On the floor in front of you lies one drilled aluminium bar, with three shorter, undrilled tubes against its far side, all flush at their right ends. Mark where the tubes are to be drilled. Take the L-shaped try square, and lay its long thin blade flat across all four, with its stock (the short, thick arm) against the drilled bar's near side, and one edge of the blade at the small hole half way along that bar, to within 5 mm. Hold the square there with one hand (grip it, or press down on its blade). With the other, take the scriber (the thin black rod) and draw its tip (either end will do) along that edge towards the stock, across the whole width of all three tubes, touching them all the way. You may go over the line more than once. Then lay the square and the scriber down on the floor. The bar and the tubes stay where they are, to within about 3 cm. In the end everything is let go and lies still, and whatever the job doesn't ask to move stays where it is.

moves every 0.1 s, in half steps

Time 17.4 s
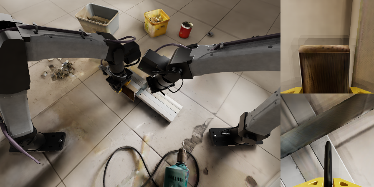C561 R515621333486591538593499537006 L475631333505600500566497575034

R503510507 L498506500
R500512502 L498504500
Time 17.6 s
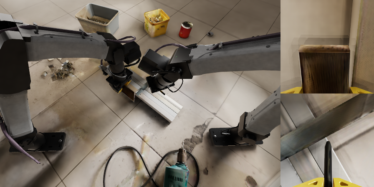C561 R515621334486591538593499537006 L475631333504600500566497575034

R502516500 L498504500
R502518500 L498504502
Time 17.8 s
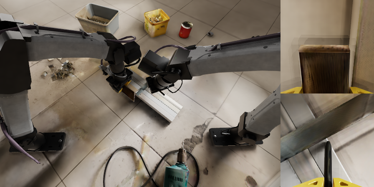C561 R515622334485591539593499537006 L475631333504600500566498575034

R502514500 L498504502
R504514499 L498504500
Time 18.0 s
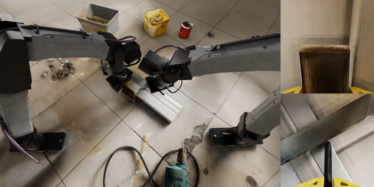C561 R514622334485591539593500537006 L475631333504600499566498575034

R507512497 L496504499
R507512497 L496504499
R507512497 L496504499
R507512497 L496504499
R507512497 L496504499
R507512497 L496504499
R505512497 L496504499
R500512492 L498504500
R494512487 L498504502
